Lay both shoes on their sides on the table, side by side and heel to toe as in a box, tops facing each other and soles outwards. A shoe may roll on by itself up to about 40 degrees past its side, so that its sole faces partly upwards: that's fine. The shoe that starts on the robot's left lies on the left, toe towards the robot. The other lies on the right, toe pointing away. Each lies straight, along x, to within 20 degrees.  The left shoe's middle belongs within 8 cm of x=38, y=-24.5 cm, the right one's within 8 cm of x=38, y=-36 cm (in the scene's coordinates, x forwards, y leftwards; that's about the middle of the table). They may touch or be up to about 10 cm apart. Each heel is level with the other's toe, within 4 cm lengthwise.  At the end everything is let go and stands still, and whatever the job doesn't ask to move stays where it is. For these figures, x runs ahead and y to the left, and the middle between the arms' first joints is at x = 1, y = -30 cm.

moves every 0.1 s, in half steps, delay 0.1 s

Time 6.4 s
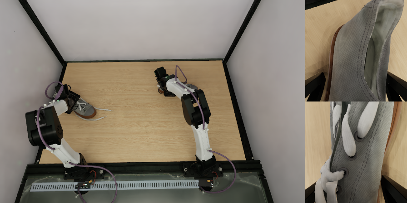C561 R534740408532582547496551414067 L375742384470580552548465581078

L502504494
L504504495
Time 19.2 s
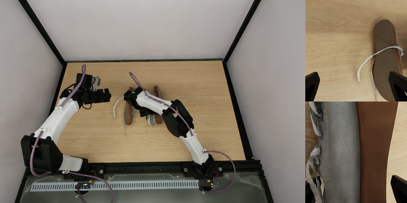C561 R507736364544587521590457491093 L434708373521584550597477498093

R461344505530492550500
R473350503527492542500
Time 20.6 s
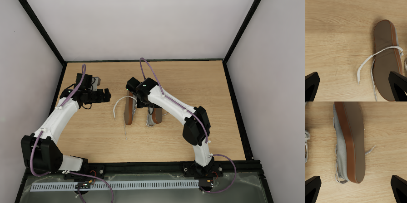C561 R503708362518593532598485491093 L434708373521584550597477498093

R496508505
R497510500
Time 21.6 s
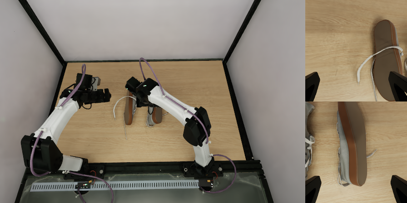C561 R503708363517592536599485491093 L434708373521584550597477498093

R501506498
R501506498
R501506498
R500506500
R500504500
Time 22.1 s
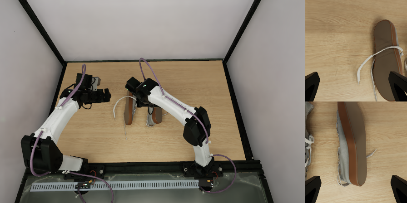C561 R503708363517592535598485491093 L434708373521584550597477498093

hold
hold
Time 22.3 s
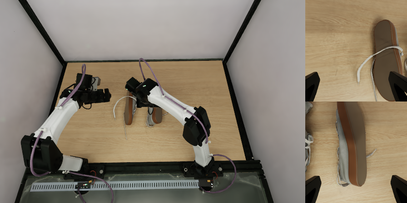C561 R503709363518592535598484491093 L434708373521584550597477498093

hold
hold
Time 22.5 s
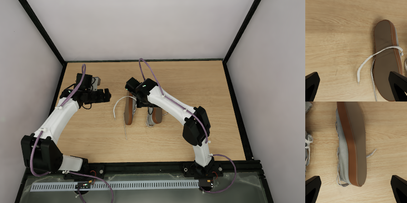C561 R503709363518592535598484491093 L434708373521584550597477498093

hold
hold
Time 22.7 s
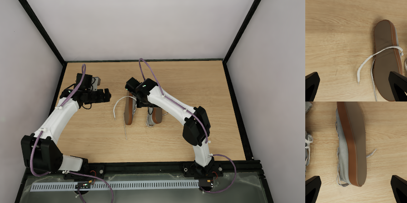C561 R503709363518592535598484491093 L434708373521584550597477498093

hold
hold
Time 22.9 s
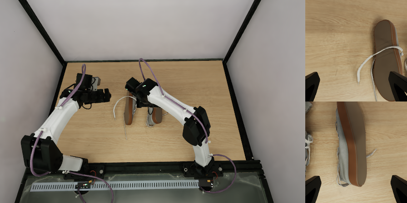C561 R503709363518592535598484491093 L434708373521584550597477498093

hold
hold
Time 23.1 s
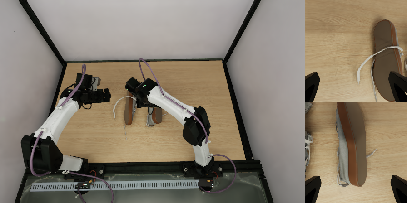C561 R503709363518592535598484491093 L434708373521584550597477498093

hold
hold
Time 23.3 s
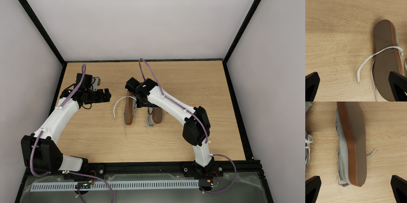C561 R503709363518592535598484491093 L434708373521584550597477498093

hold
hold
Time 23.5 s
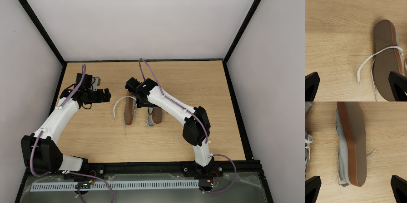C561 R503709363518592535598484491093 L434708373521584550597477498093

done
